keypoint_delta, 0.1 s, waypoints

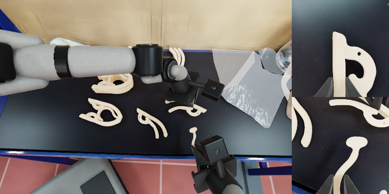R 118 487 66, -28 61 74, 93 -1 36, 9. L 125 514 208, 43 87 -24, -49 0 -87, 11. Camera 550, -3 91 41, 100 3 0

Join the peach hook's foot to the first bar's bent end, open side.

R482499508507500503489500497 L500500500505499510494499491
